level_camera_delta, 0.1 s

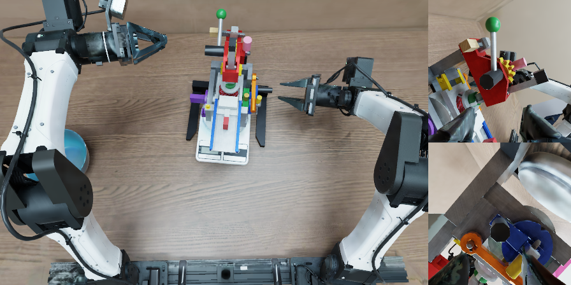R 180 665 397, -91 26 32, -7 66 -75, 35. L -118 470 400, 95 17 25, 27 -85 -45, 34. Camera 792, -1 94 35, 100 1 0

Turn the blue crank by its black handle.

R481509504494501501501 L500500500500500500501
